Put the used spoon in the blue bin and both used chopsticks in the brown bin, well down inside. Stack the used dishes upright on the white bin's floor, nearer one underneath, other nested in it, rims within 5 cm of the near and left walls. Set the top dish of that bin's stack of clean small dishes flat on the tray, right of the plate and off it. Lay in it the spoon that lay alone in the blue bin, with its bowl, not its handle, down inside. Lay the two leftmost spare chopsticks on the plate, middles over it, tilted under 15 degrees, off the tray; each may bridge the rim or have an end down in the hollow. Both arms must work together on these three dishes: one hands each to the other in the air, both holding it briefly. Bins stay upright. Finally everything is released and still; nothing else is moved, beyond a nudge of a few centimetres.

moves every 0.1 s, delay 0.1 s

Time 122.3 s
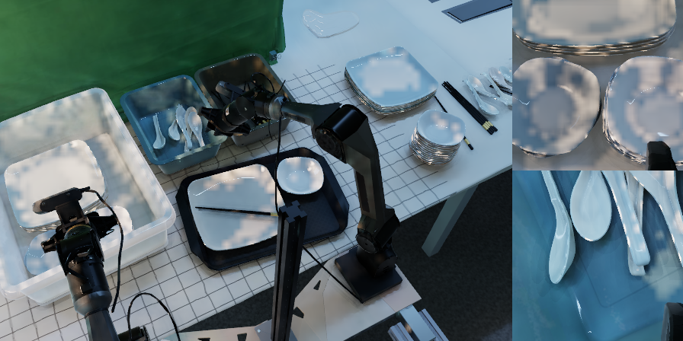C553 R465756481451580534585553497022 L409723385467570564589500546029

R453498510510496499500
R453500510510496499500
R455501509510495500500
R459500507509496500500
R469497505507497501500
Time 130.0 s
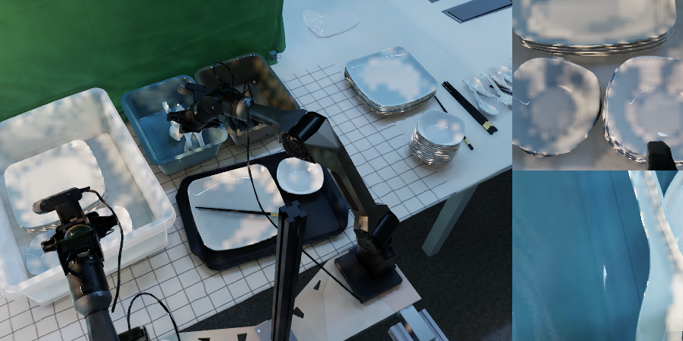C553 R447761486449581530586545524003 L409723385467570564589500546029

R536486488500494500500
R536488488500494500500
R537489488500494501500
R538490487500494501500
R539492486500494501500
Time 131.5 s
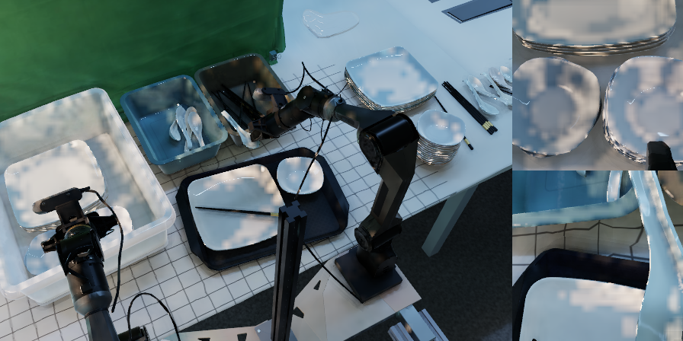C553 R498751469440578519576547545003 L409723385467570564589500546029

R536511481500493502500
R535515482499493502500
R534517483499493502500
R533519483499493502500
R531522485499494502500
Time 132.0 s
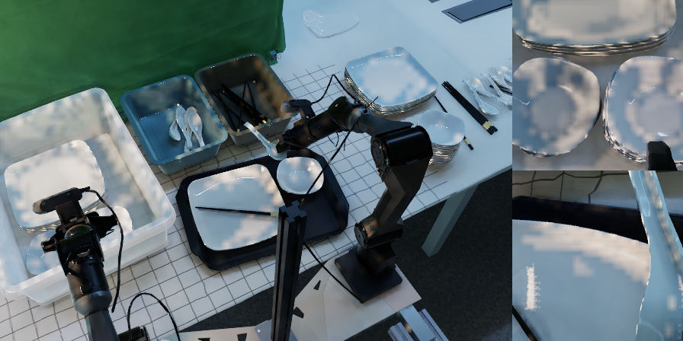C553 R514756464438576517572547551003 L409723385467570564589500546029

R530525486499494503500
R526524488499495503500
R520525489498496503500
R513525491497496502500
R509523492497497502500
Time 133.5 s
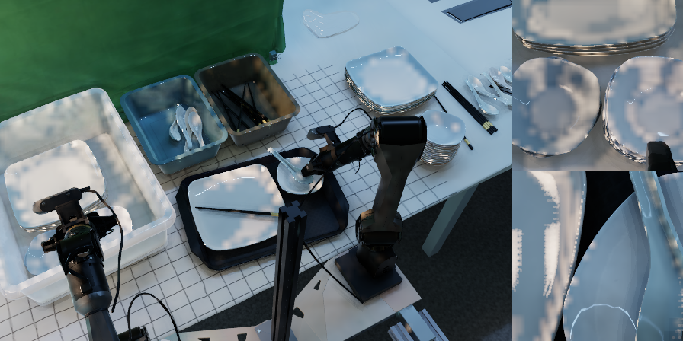C553 R530775459436575514567547557003 L409723385467570564589500546029

R498505496497500502500
R498503496497500502520
R498503496497500502520
R497503496497500502511
R497503496497500502500
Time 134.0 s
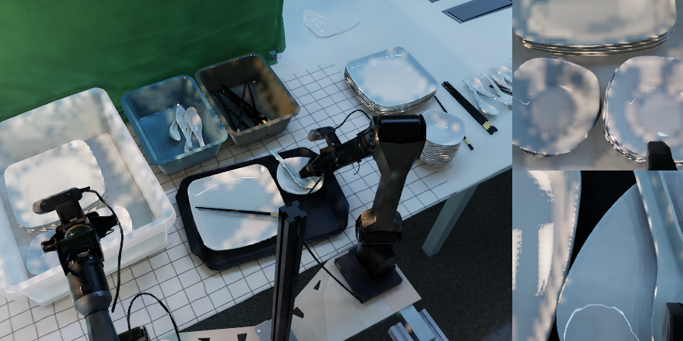C553 R531776459436575514568547557022 L409723385467570564589500546029

R498502496497500502500
R498501497
R498499498
R498499498
hold
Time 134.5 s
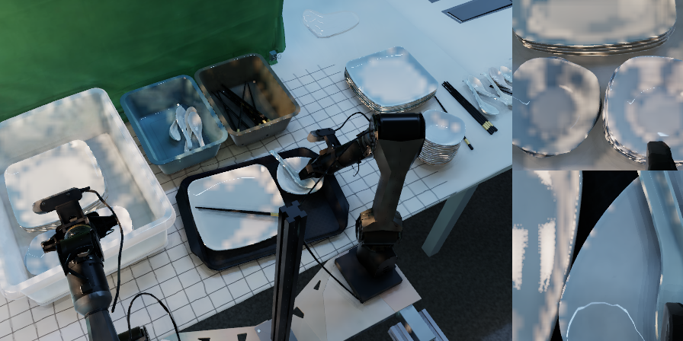C553 R530777458435575513567549556022 L409723385467570564589500546029

hold
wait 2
R508487502
R516474505501501499500
R524470514502502497500
R529473522503503495500
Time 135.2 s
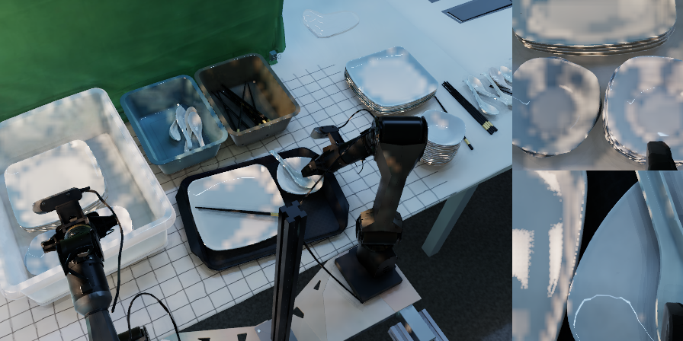C553 R533772459434574513567550554022 L409723385467570564589500546029

R526481522503503496500
R527485525504504495500
R528487529504504495500
R530488532504504494500
R532490533504505494500
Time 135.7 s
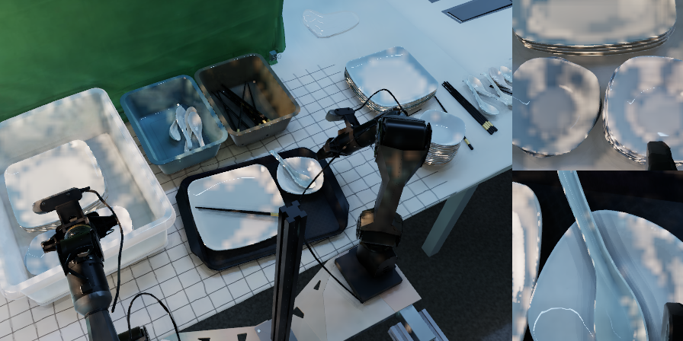C553 R543765469439577519573545552022 L409723385467570564589500546029

R533491533503505494500
R533491533503505494500
R523494523502503495500
R524494523502504495500
R527493526503504495500
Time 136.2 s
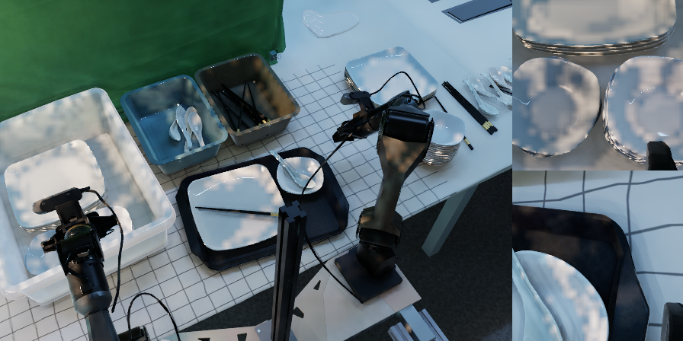C553 R555762480445579526578538549022 L409723385467570564589500546029

R533491532503505494500
R524493523503504495500
R524493522502504495500
R528492525503504494500
R534490531503505493500
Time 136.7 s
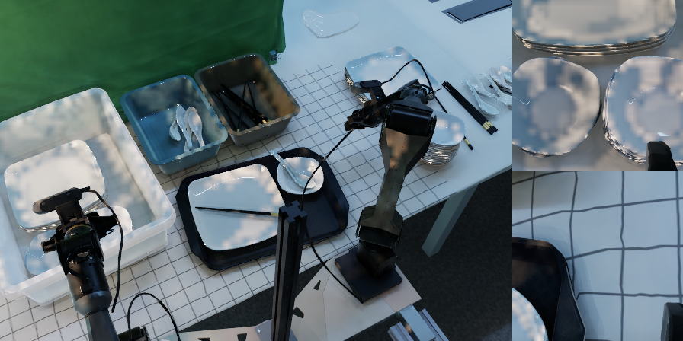C553 R564760490450581531583533546022 L409723385467570564589500546029

R526492523503504495500
R526492522502504495500
R529492524502505495500
R535490529503506494500
R527493521503505495500
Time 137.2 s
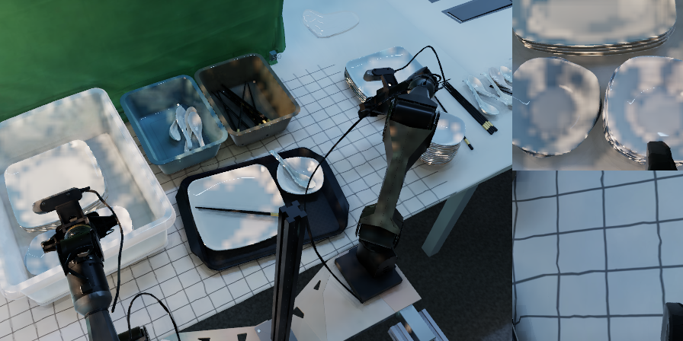C553 R575758500457583535587527542022 L409723385467570564589500546029

R528493521503504495500
R532493524503505494500
R537491528503506493500
R540491528503507493500
R541492527503507493500
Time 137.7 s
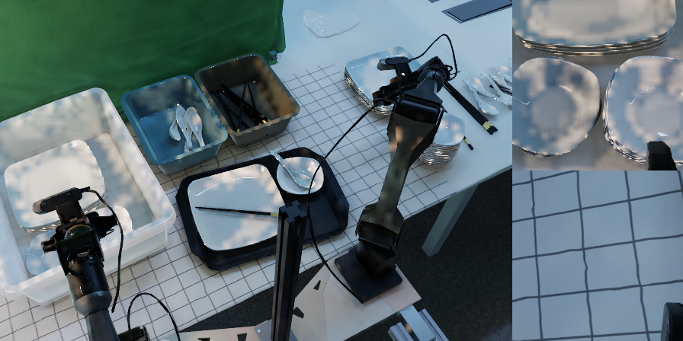C553 R586756509464584540591521537022 L409723385467570564589500546029

R542492526503507493500
R543493525503507493500
R544494524503507493500
R544495524502508493500
R545496522502508493500
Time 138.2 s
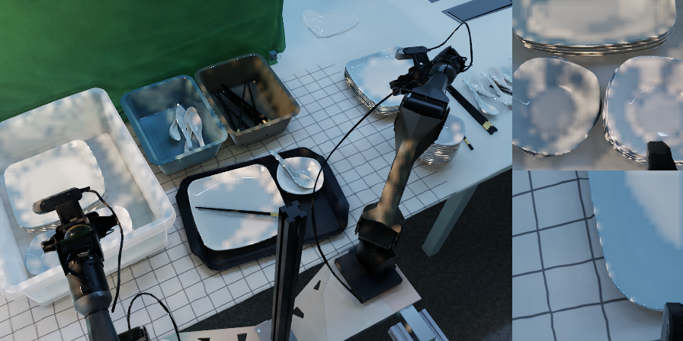C553 R602755519474585545595514529022 L409723385467570564589500546029

R545497520502508492500
R546497519503508492500
R533496513502506494500
R534498511502506494500
R538501511502507494500
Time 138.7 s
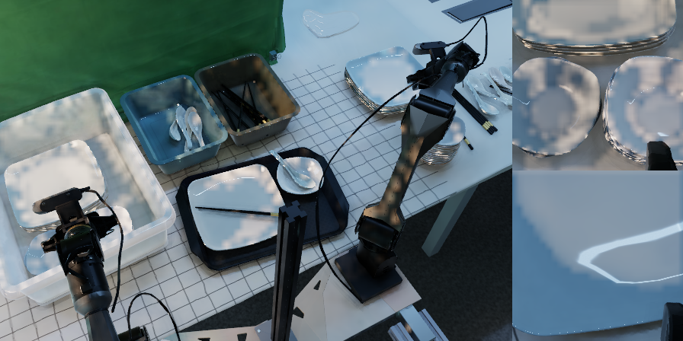C553 R617757526483587547597507521022 L409723385467570564589500546029

R544502512502508493500
R548506508501509493500
R547509503500509493500
R544510500500508494500
R541513495499507494500
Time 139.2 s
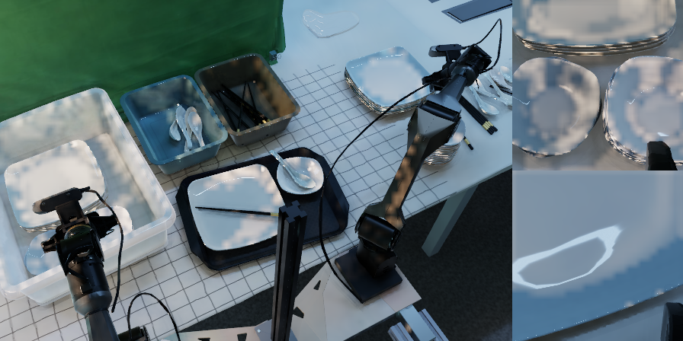C553 R633762528493588547599502512022 L409723385467570564589500546029

R537515491498506495500
R533514489498505496500
R526507493499504496500
R519506493499502496500
R514505494500501496500
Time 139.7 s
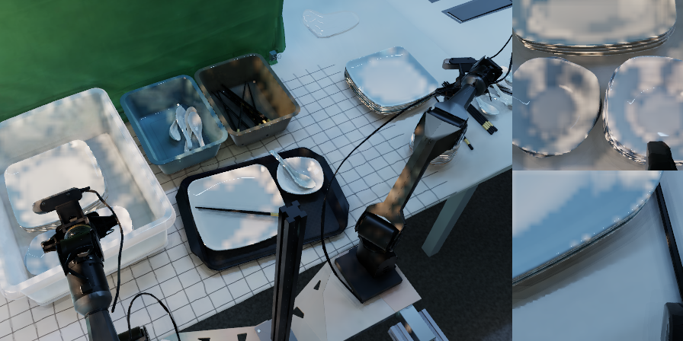C553 R644771524497590543600501506022 L409723385467570564589500546029

R512505494500501497500
R512504495500501497500
R512501497501501496500
R511501497501501496500
R511502497501501496500
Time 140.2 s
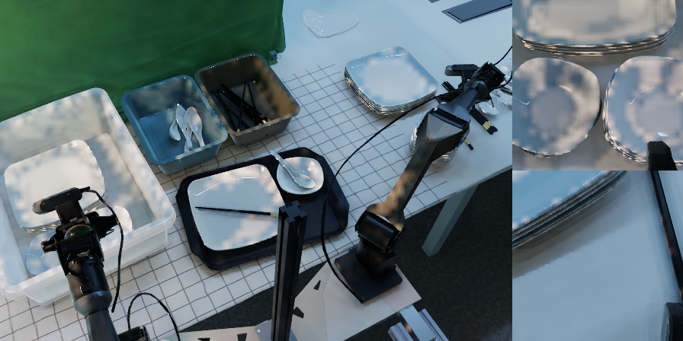C553 R646775521496592540600502505022 L409723385467570564589500546029

R511500498501501496500
R512499499501501495500
R511497500502500495500
R510496501502500496500
R509495502502500496500
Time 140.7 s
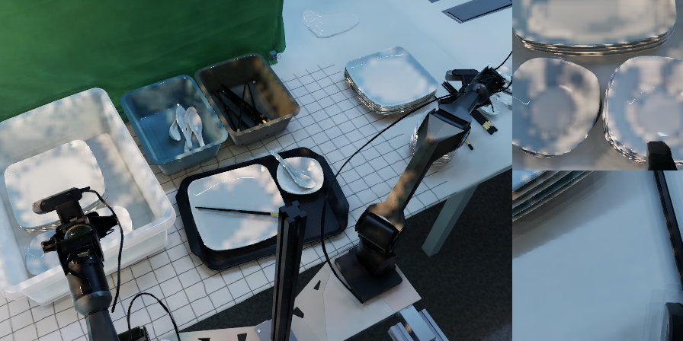C553 R647778519497592539600502505022 L409723385467570564589500546029

R508493503502501496500
R508493503502501496500
R508493503502500496500
R507493503502500497500
R505494503502500497500
R503496502
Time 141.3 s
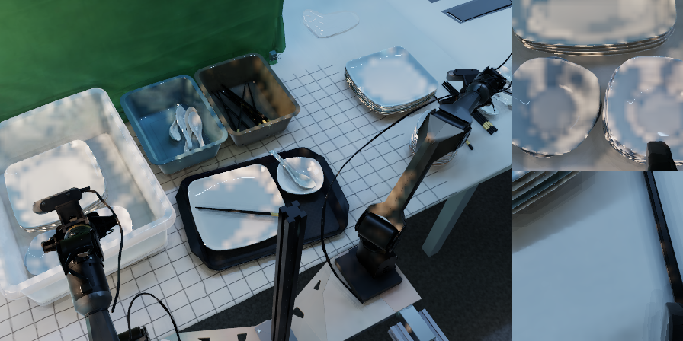C553 R648778519498592539600500505022 L409723385467570564589500546029

R502498501
hold
hold
hold
hold
hold
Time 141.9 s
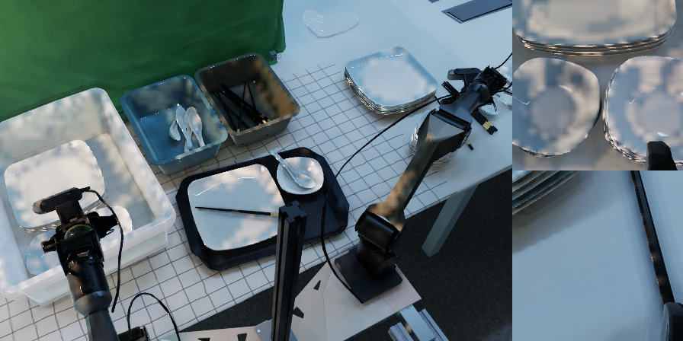C553 R649777519500591540600498504022 L409723385467570564589500546029

R498508500499500502500
R497515500498500502500
R497518501497499503500
R496520502497499503500
R496518502497499503500
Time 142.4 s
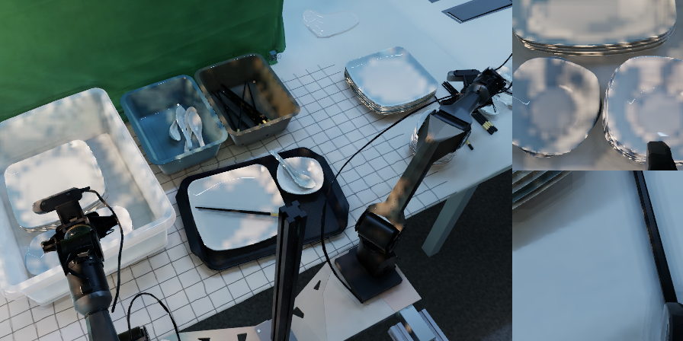C553 R649780519499592539600499505022 L409723385467570564589500546029

R496514503498499502500
R495512503
R495512504
R495513504
R495512505499499502500
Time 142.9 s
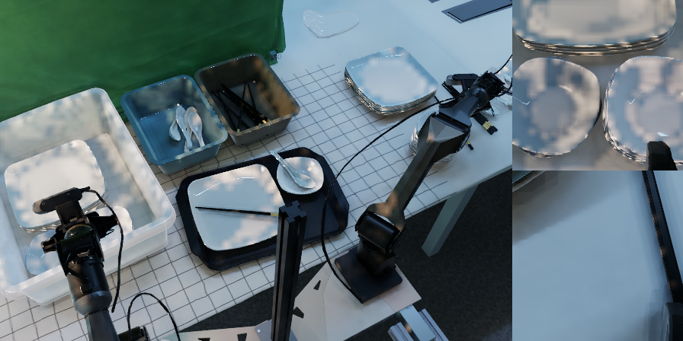C553 R649784519498593538600501505022 L409723385467570564589500546029

R495509505
R495506504
R494504502499500501495
R494504502499500501495
R494504502499500501495
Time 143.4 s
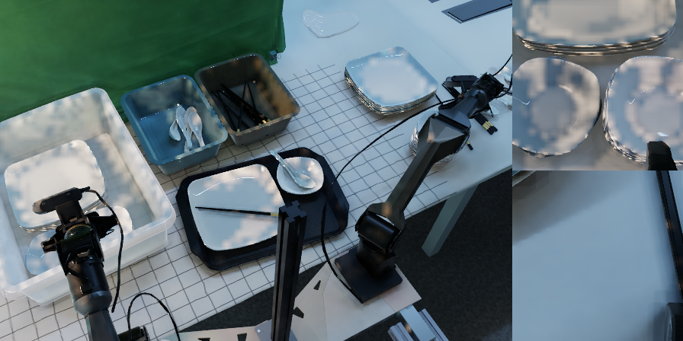C553 R649785520497593538600501505019 L409723385467570564589500546029

R496504501499500501495
R497504501499500501495
R498503500499500501495
R499503500499500501495
R500503499499500501495
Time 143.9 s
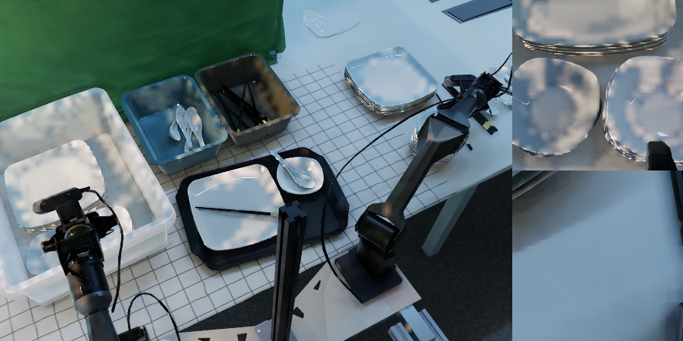C553 R648785521497593538600501506008 L409723385467570564589500546029

R500503499500500500495
R500503499
R500503499
R500503499
R500502499500500500507
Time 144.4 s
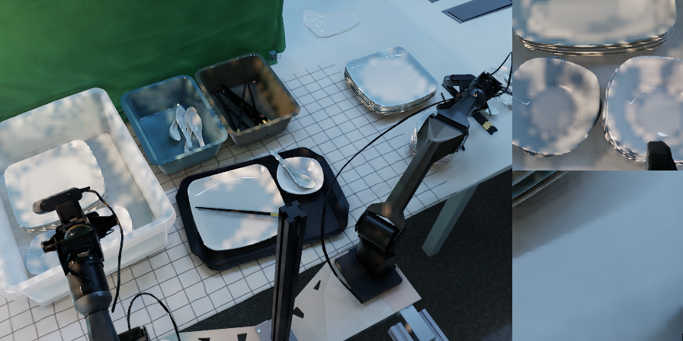C553 R648785521497593538600501506005 L409723385467570564589500546029

R500502499
R500502499
R500502499
R500502499
hold
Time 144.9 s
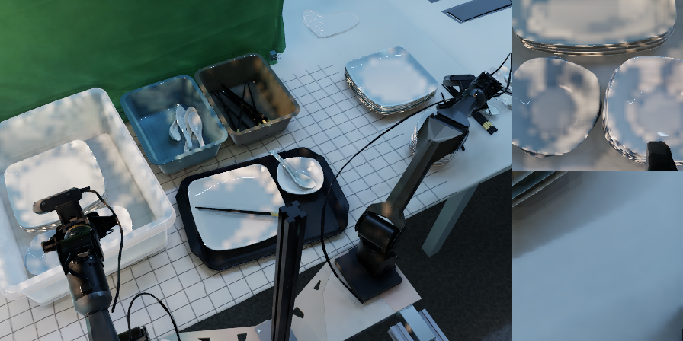C553 R648785521497593538600501506005 L409723385467570564589500546029

hold
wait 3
R500486503502500498500
R500470506505501496500
R499457517510499493500
R498445529515497490500
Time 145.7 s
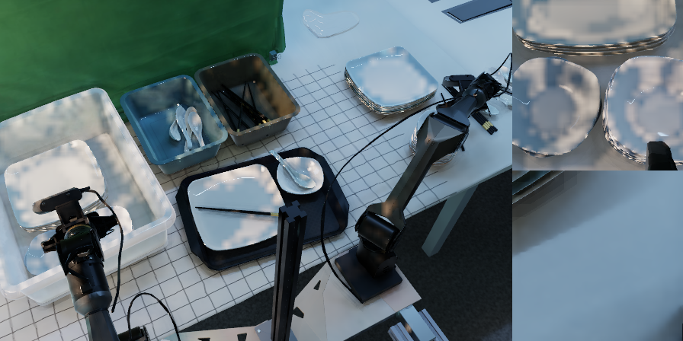C553 R648785521497593538600500505005 L409723385467570564589500546029

R492436542519494487500
R482434549521492487500
R468437548521490488500
R458440544519489489500
R456448534515489492500
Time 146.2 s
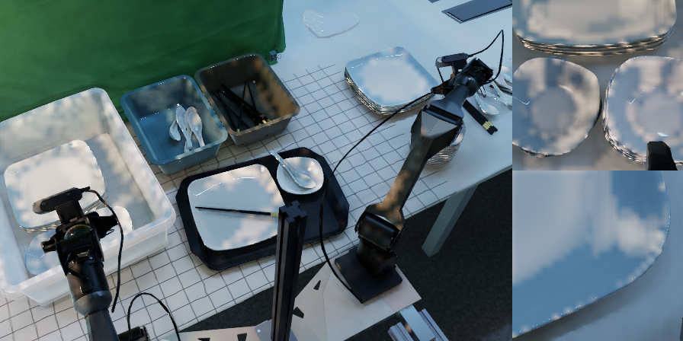C553 R642770534505584555598486513005 L409723385467570564589500546029

R457454526512490494500
R458458520510491495500
R459462513509492496500
R458464509508492496500
R456465508507492496500
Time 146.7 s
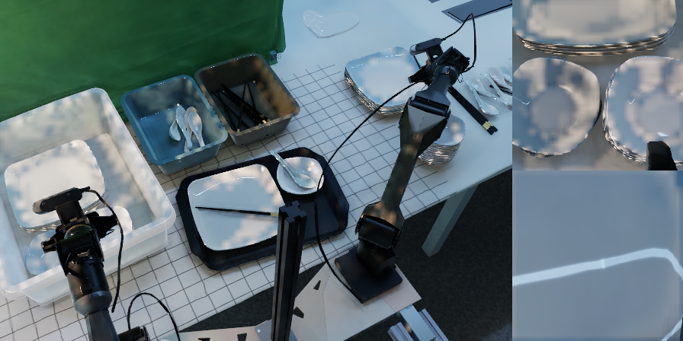C553 R624762541500578562594479526005 L409723385467570564589500546029

R469468508507495497500
R469470504506495498500
R465471501505494498500
R459471498505492497500
R470472501505494498500
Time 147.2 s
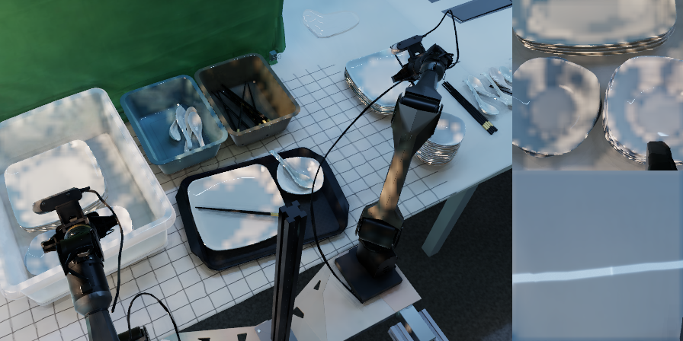C553 R610759540496578562591478534005 L409723385467570564589500546029

R468472499505494498500
R464473496504494498500
R460474492504493498500
R471474496504495498500
R470475494504494498500
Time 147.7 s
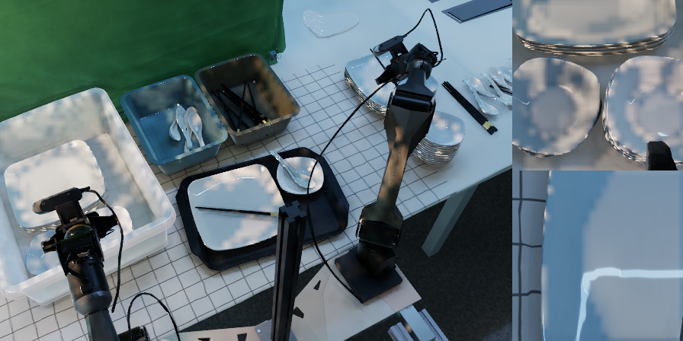C553 R595756536491579560588478543005 L409723385467570564589500546029

R466476491503493498500
R463477487503492498500
R473477492504494498500
R472478491503494498500
R468478488503493498500
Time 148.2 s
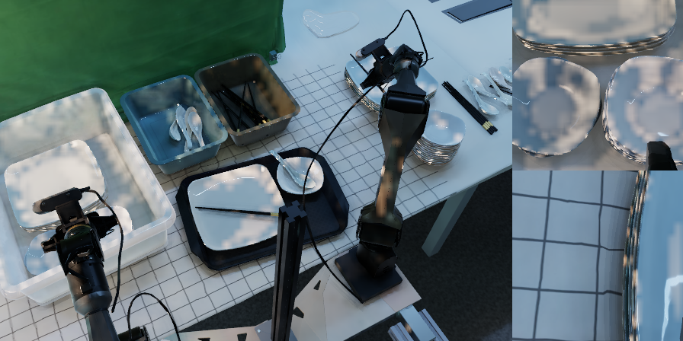C553 R582755530485581557583479552005 L409723385467570564589500546029

R464479483502493498500
R473479488503494498500
R473480488503494498500
R470481484503494498500
R466481480502493498500
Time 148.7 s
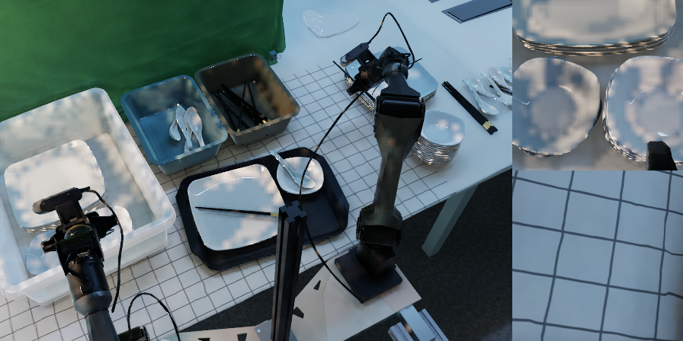C553 R570754523481583553578479560005 L409723385467570564589500546029

R475481488503495499500
R475481487503495499500
R473483482502494500500
R468484477501493500500
R474483485502495500500
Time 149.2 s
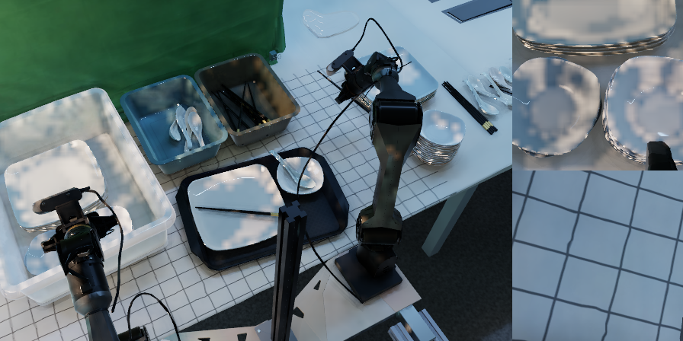C553 R559754514478585549571480567005 L409723385467570564589500546029

R474484483501495500500
R471486479500494500500
R468487474500493500500
R474487481501495500500
R475488480501495501500
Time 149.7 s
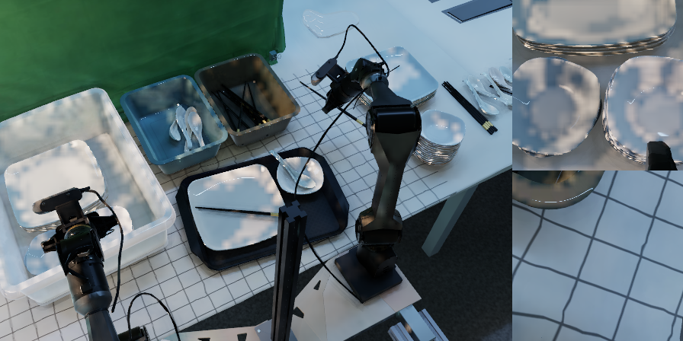C553 R548754504474586543565482574005 L409723385467570564589500546029

R472488478500494501500
R469489474500493501500
R475488481501495501500
R476490480500495501500
R473491477500494500500
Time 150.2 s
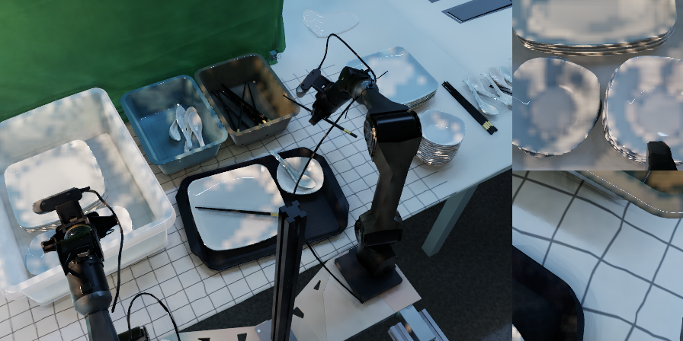C553 R538755494471588537558485580005 L409723385467570564589500546029

R470492472499493500500
R476491479500495501500
R477491479500495501500
R474492477500494501500
R470494472500493501500
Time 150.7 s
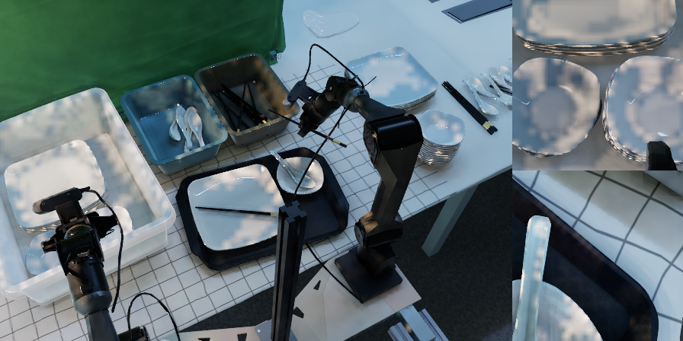C553 R528756484468590531551489585005 L409723385467570564589500546029

R477492480500495501500
R477493480500495502500
R474494478501494502500
R471496473500493502500
R477493482501495502500
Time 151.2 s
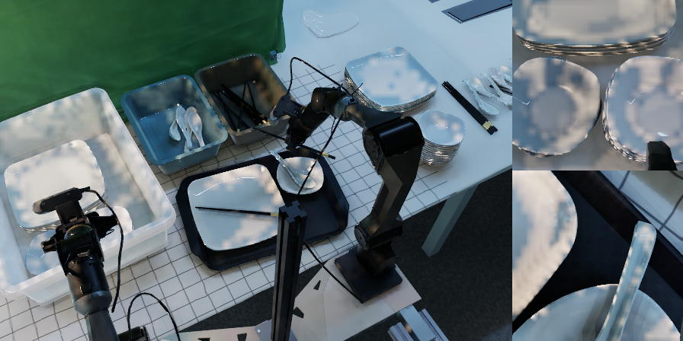C553 R518759472466591522542493591005 L409723385467570564589500546029

R477493483501495502500
R473494480502494502500
R470497475501493502500
R477495483502495502500
R477495483501495502500
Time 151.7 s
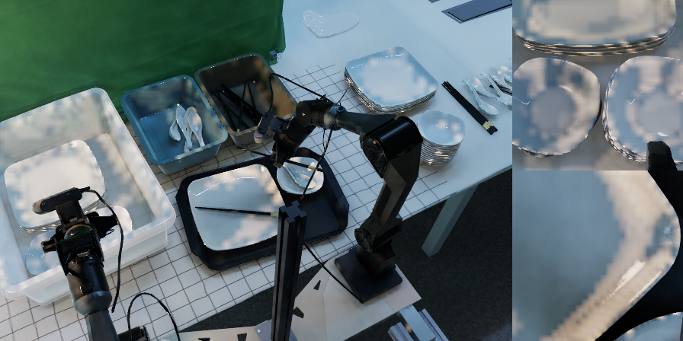C553 R509763460465592515532497595005 L409723385467570564589500546029

R473497480501495502500
R469500476500494502500
R476500483500496502500
R476501483500495502500
R473503479500495502500
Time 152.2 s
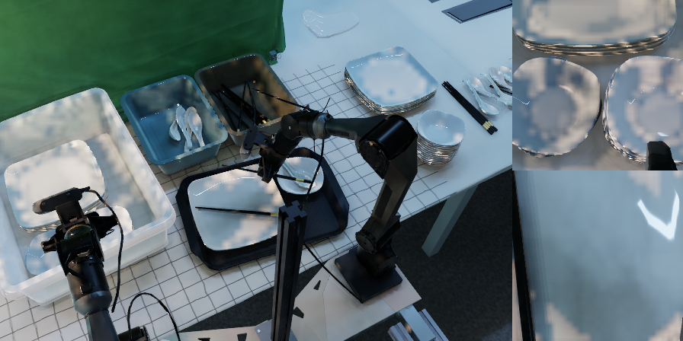C553 R500766451464593509524499597005 L409723385467570564589500546029

R470505476500494502500
R477501483500496502500
R479502487500497503500
R480503489501498503500
R480504489501498503500
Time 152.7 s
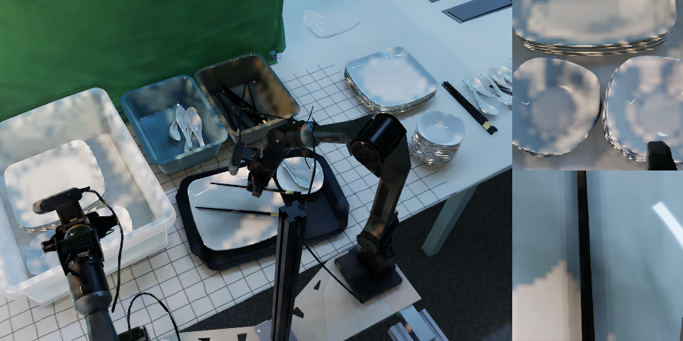C553 R493771442465594504516501599005 L409723385467570564589500546029

R481503489500498503500
R485498495500500503500
R488498498500501504500
R489499500501501504500
R489500501501501504500
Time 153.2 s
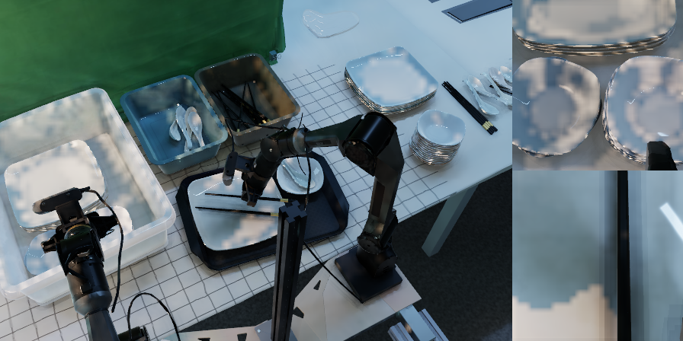C553 R490775438466594502513503599005 L409723385467570564589500546029

R490500501501500503500
R490500501502500503500
R490499501502500503500
R490498501502500504500
R490495501501500504500
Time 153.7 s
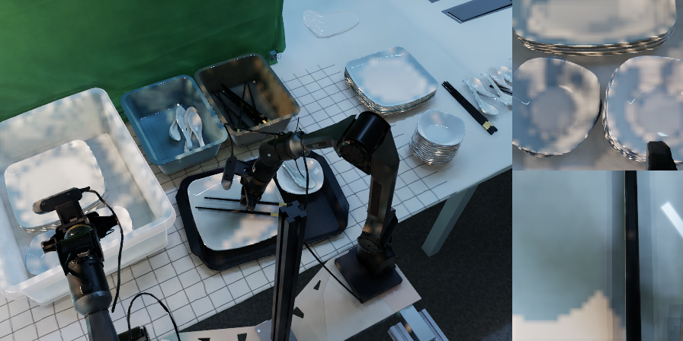C553 R489779437466594502514503599005 L409723385467570564589500546029

R491493502501500504500
R491492502501500503515
R492492503502500503515
R492492503502500503508
R492491503502500503500
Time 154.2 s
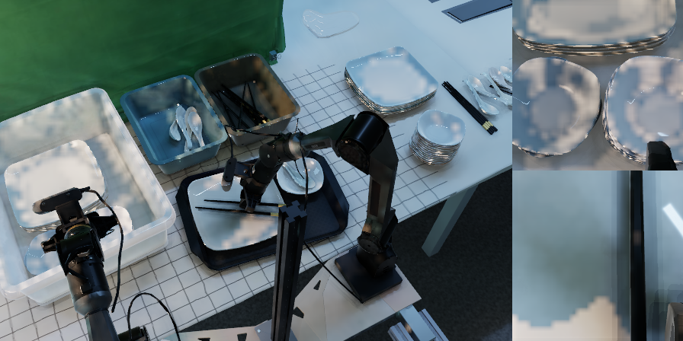C553 R489780437465594501513503599019 L409723385467570564589500546029

R493492503501500503500
R493492503
R495493502
R497495501
R499497500
